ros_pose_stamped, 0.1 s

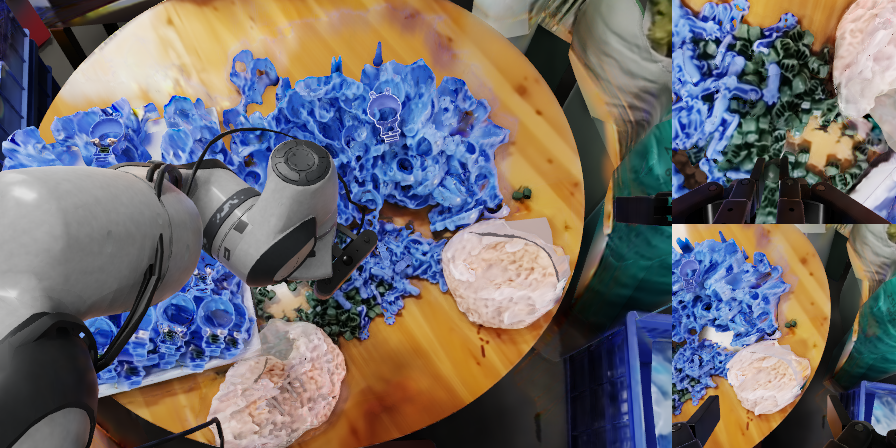R 353 -360 410, 48 2 -88, 0 -100 -2, 88. L 428 48 85, 3 1 -100, -72 69 -1, 15. Camera 73 18 965, 44 -2 -90, -4 -100 0
right_pose: {position: {x: 0.3532, y: -0.3598, z: 0.4096}, orientation: {x: -0.969, y: 0.001, z: -0.249, w: 0.009}}
right_gripper: {position: 0.0884}
left_pose: {position: {x: 0.4279, y: 0.0481, z: 0.0853}, orientation: {x: -0.392, y: 0.920, z: 0.001, w: 0.016}}
left_gripper: {position: 0.0153}

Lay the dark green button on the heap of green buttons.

left_pose: {position: {x: 0.4482, y: 0.0486, z: 0.0571}, orientation: {x: -0.384, y: 0.923, z: 0.002, w: 0.000}}
left_gripper: {position: 0.0005}
